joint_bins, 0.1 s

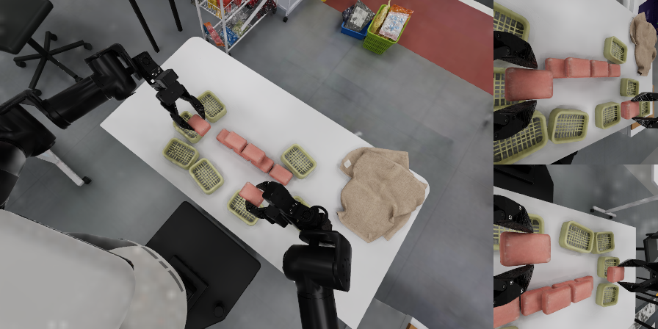R joints -21 -44 34 -120 -4 38 67, 363 -56 114, -3 69 -72, 100 5 0, 54. L joints -26 52 -26 -81 9 3 -81, 448 262 97, -1 -69 -72, -100 2 0, 53. Camera 263 -115 839, 22 18 -96, 62 -79 -1

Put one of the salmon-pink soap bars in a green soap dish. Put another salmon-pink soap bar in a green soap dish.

136 125 128 126 129 123 123 106 128 128 129 139 129 116 124 104
